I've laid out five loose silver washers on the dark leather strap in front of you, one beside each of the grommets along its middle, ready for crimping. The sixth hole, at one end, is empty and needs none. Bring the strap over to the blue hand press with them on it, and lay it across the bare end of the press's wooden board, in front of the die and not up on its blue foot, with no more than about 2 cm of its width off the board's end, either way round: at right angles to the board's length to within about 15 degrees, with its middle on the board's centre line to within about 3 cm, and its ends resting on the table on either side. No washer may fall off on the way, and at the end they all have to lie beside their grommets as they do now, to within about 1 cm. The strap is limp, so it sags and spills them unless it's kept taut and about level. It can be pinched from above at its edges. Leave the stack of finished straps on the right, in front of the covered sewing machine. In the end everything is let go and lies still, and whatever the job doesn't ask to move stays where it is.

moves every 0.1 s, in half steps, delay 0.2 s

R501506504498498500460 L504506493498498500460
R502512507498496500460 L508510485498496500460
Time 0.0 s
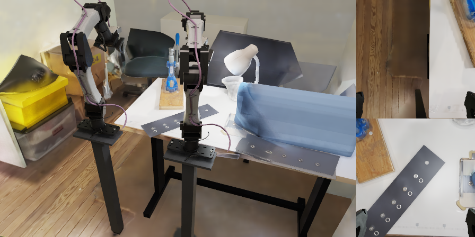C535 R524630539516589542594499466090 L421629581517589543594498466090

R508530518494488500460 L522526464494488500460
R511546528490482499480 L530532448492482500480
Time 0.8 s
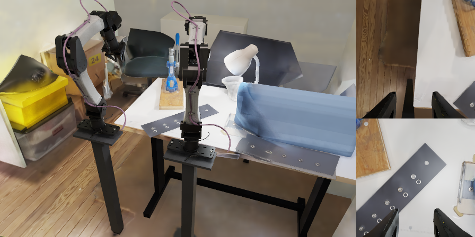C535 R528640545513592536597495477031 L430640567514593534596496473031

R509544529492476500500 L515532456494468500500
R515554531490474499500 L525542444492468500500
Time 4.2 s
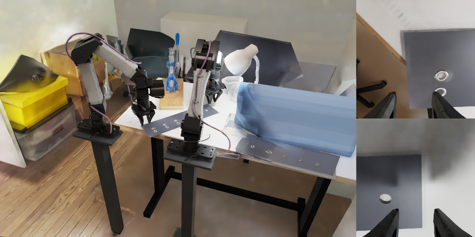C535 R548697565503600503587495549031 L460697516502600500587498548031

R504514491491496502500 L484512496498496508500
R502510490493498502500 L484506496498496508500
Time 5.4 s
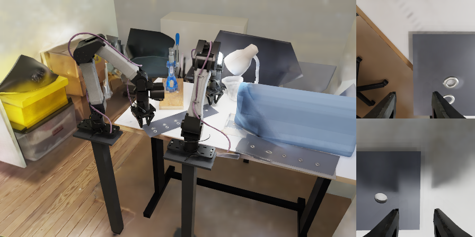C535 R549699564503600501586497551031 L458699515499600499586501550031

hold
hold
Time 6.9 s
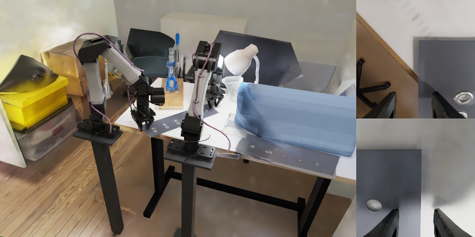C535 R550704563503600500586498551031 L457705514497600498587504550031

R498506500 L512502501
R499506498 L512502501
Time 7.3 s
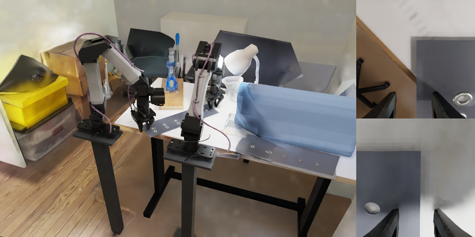C535 R550704563503600501586497551031 L458705514498600499587503550031

L506500501
L504500501
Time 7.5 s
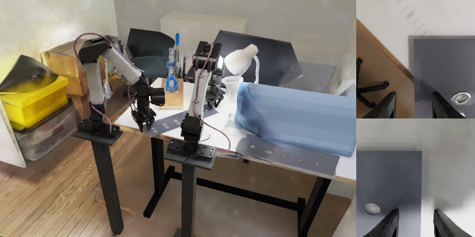C535 R550705563502600500586498551031 L459705514499600499587502550031

hold
hold
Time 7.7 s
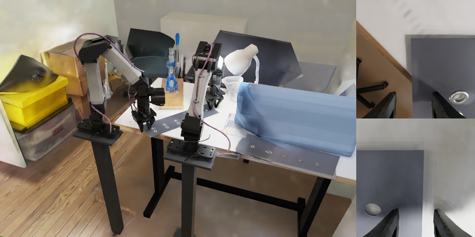C535 R550705563502600500586498551031 L459705515499600499587501550031

hold
R500500502500500500494 L500500500500500500494
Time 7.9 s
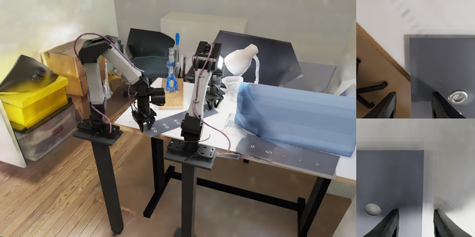C535 R550705563502600501586498551031 L459705515499600499587501550031

R500500502500500500494 L500500500500500500494
R501500502500500498488 L500500500500500500488
R503500503500500498488 L500500500500500502488
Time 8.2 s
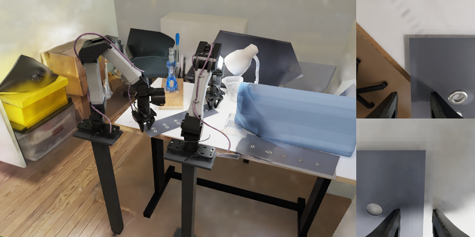C535 R550705563502600500586499551026 L459705515499600499587501550026

R504500501500500498488 L500500500500500500488
R504500501499500498491 L500498500500500500491
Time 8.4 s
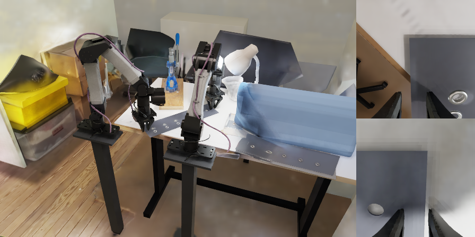C535 R549705563501600500586499551016 L459705515499600499587501550016

R502500500499500498493 L498498500498500501493
R500500500500500500495 L497498497498500501495
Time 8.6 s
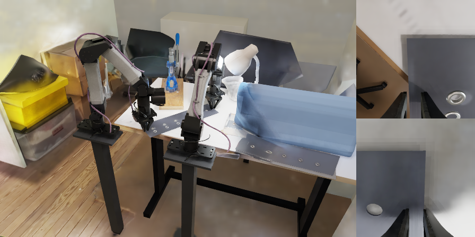C535 R550705563502600501586498551009 L460705515500600500587500550009

R500500500500500500495 L497498497498500501495
R502500500500500500495 L497498497498500501495
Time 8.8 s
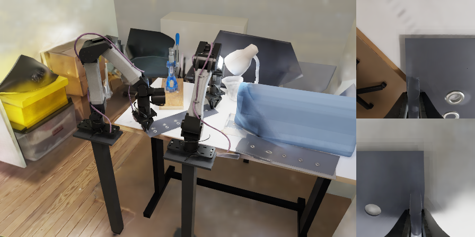C535 R550705563502600501586498551009 L460705515500600500587500550008

R500500500500500500504 L497498497498500501504
L497498497
L496498499
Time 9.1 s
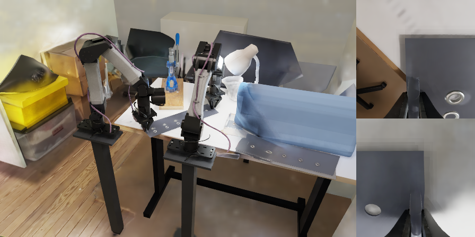C535 R550705563502600501586498551009 L460705515500600500587500550008

L496498499
L496498499
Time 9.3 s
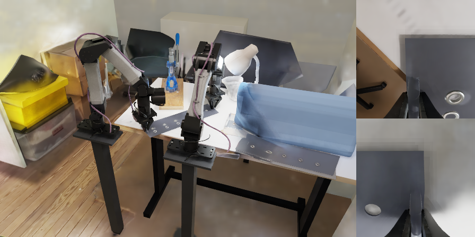C535 R550705563502600501586498551009 L460705515500600500587500550008

L497498497
L496498499
L496498499
hold
L497500497
hold
L496500499
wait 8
R502488500 L497490497
R504478501 L497480495
R506456500 L495460495
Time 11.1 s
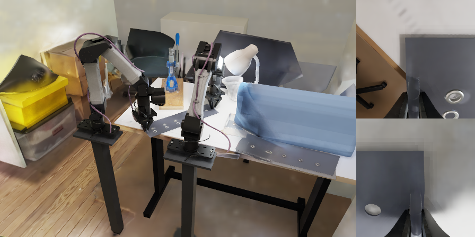C535 R550705563502600501586498551009 L459705515500600500587500550008

R510436502 L495444495
R511416505 L499432498
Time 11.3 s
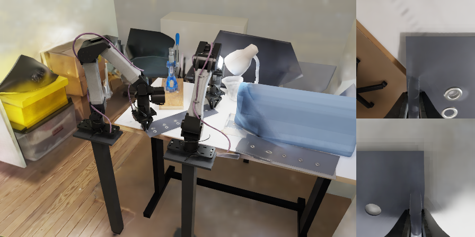C535 R549705562501600499586500551009 L459703514499600498587501550008

R513404507505500495500 L500430498
R515406508508500494500 L500442500
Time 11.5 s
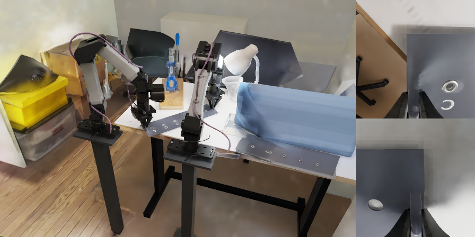C535 R549702562500600497586502551009 L459697514500600498587501550008

R514410510510500494500 L498456500
R514428510510500494500 L500474502
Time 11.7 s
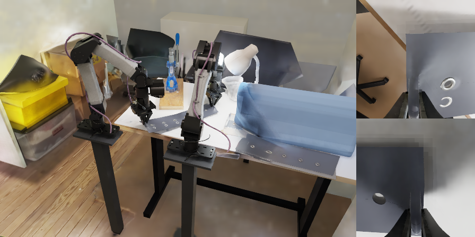C535 R549698562499600496586503551009 L459692514500600498587501550008

R514446510510500494500 L502486500
R515456512512500493500 L502494500
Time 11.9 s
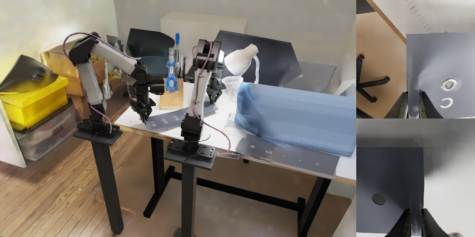C535 R549694562499600496586503551009 L459690514499600498587502550008

R517458513512500493500 L503494503
R517458515512500493500 L505494503
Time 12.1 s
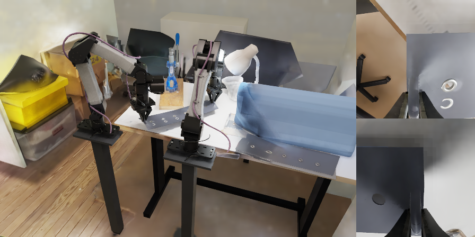C535 R549694561498600495586504551009 L458690513499600498587502550008

R517458515512500493500 L505494503
R517462515512500493500 L505496503
